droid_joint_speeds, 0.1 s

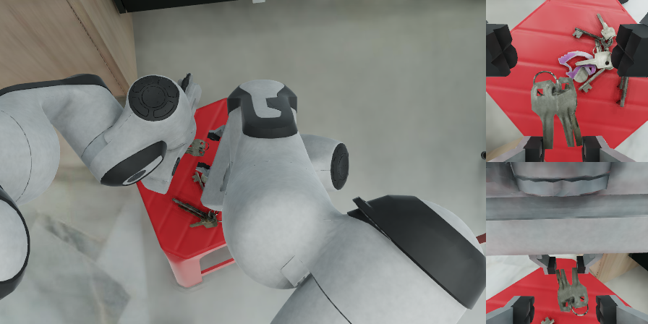R joints 58 41 -23 -126 137 134 -106, 449 80 139, 32 69 -65, 90 -43 -1, 48. L joints 26 45 -30 -128 63 157 103, 477 136 112, 1 -1 -100, -90 43 -1, 28. Camera 210 48 1157, 20 -3 -98, -13 -99 0

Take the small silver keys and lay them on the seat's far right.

[0.00, 0.01, 0.00, 0.00, 0.00, 0.00, 0.00, 0.36, 0.00, -0.01, 0.01, -0.01, -0.01, 0.01, 0.00, 0.73]
